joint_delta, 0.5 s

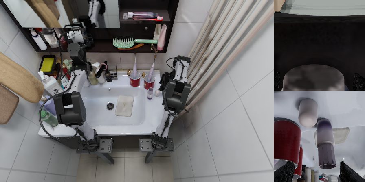R joints -20 112 99 -84 -26 79, 348 -233 139, 4 45 -89, -98 18 4, 57. L joints 5 94 76 38 -4 1, 519 247 438, 93 14 33, 15 -99 0, 88. Camera -191 -49 917, 54 -3 -84, -2 -100 2

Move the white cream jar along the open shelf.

R499472503493502493501 L500500500501502500439
